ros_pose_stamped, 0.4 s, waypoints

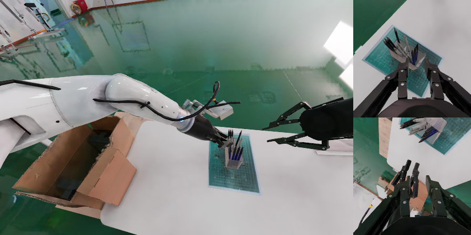R 493 -148 337, 15 60 -79, -80 -39 -45, 31. L 517 -43 229, 28 -60 -75, -80 -58 16, 31. Camera 215 21 707, 61 26 -75, 25 -96 -12
right_pose: {position: {x: 0.4930, y: -0.1479, z: 0.3369}, orientation: {x: -0.830, y: 0.454, z: 0.081, w: 0.315}}
right_gripper: {position: 0.0312}
left_pose: {position: {x: 0.5171, y: -0.0431, z: 0.2288}, orientation: {x: 0.847, y: -0.398, z: 0.272, w: 0.225}}
left_gripper: {position: 0.0313}

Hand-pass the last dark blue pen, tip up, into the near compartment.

finished: true
